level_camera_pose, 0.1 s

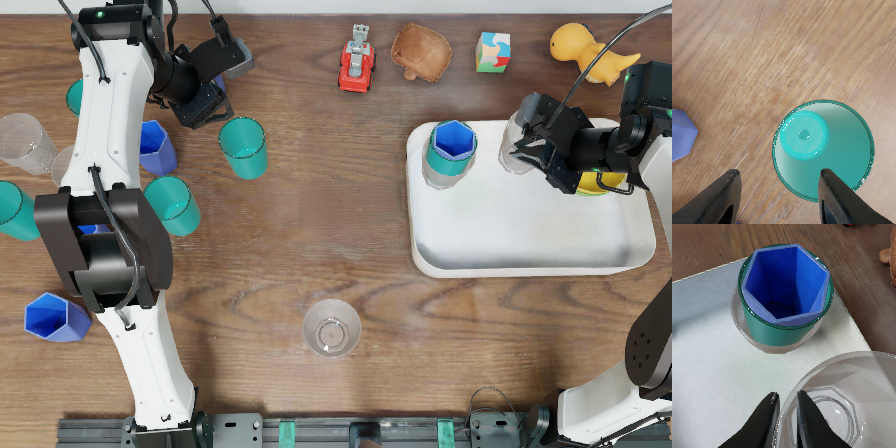R 274 741 363, -59 73 34, 42 -8 90, 11. L -168 743 440, 39 90 20, 52 -4 -85, 38. Camera 906, 1 95 32, 100 -1 0
R568685341441573534542492590011 L458686360539590520552496415038

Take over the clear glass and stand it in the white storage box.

R569690340441574533541493591000 L458690361537591518550497414038
